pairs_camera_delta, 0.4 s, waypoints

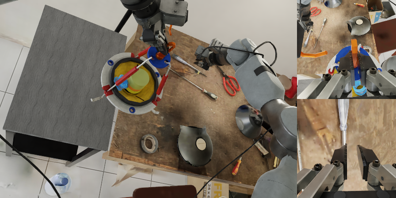R 214 -167 1209, -33 -3 94, 44 -89 13, 17. L 39 -114 635, 31 41 86, -11 91 -39, 6. Camera 926, 44 -32 -84

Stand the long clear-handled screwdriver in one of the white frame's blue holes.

R: position x=+0 y=+0 z=+0 grip=-1 | L: position x=+2 y=-13 z=+4 rotation rx=-0.3 ry=+0.0 rz=-0.7 grip=-6
